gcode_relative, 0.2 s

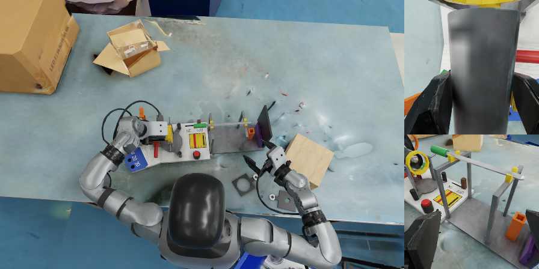R 268 -161 171, 68 68 -26, 71 -70 0, 79. L 320 208 103, 25 -18 -95, -96 -14 -23, 51. Camera -30 9 983, 38 1 -92, 8 -100 2

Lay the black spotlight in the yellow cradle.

T1 G91 G1 X0.0 Y0.0 Z0.0 A0.0 B0.0 C0.0 S79.5
T2 G91 G1 X0.6 Y-4.9 Z1.3 A-0.1 B0.0 C0.1 S10.5
